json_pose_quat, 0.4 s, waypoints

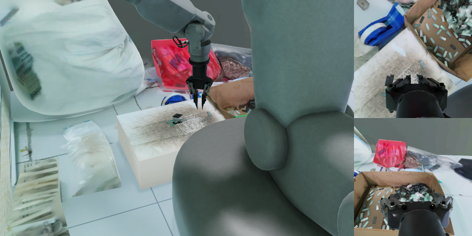R 418 -324 251, 78 23 -58, 29 -96 0, 97. L 396 103 168, -2 -4 -100, -47 -88 5, 17. Camera -647 389 844, 81 -16 -56, -19 -98 0
{"right": {"position": [0.418, -0.324, 0.251], "rotation": [0.067, -0.879, -0.129, -0.454], "gripper": 0.097}, "left": {"position": [0.396, 0.103, 0.168], "rotation": [0.022, 0.970, -0.241, -0.008], "gripper": 0.017}}

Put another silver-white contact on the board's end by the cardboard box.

{"left": {"position": [0.389, 0.148, 0.166], "rotation": [0.019, 0.888, -0.459, -0.016], "gripper": 0.018}}
